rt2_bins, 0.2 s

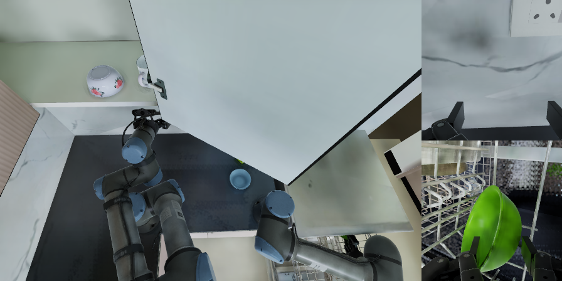R -87 -816 -256, 89 -14 -44, 45 8 89, 47. L 374 221 317, 86 -2 -52, -3 -100 0, 87. Camera -196 -12 1069, 50 -1 -86, -3 -100 0

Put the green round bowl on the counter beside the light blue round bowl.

0 131 128 132 128 123 128 152 128 128 128 128 128 128 0
